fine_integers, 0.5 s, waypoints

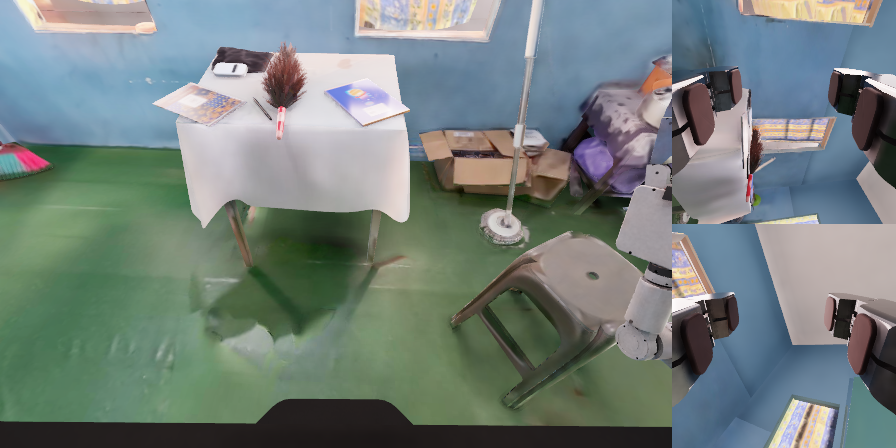R 506 -579 282, 49 -2 87, -84 -29 46, 101. L 654 834 108, 95 -25 17, -17 5 98, 102. Base. Head 0 50. Camera 62 -1 503, 65 0 -76, 1 -100 0
50644,-57892,28219,4813,3359,18124,10100,65440,83362,10775,11779,9055,10771,10200,0,0,0,-3,8677

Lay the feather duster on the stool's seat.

50642,-57866,28183,4820,3372,18142,10100,65369,83428,10890,11783,9090,10758,10200,2379,866,33,-3,8674
